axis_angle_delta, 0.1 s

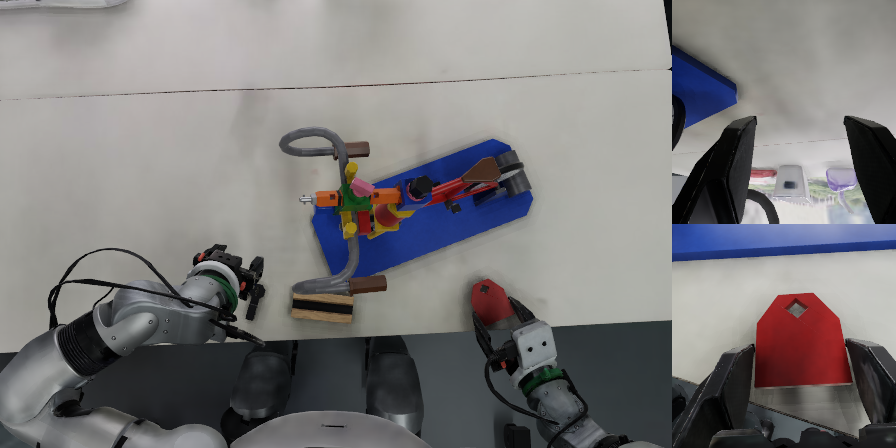R 177 -230 28, 76 34 -55, 41 -91 1, 52. L 243 134 97, 48 -14 -87, 27 96 -1, 46. Camera 176 -7 862, 15 2 -99, 3 -100 -1

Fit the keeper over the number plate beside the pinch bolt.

right position: 0.0 0.0 0.0; gripper: 1.0
left position: -2.7 -0.5 -2.4; rotation: 0.25 0.96 0.12 7.6; gripper: 4.7
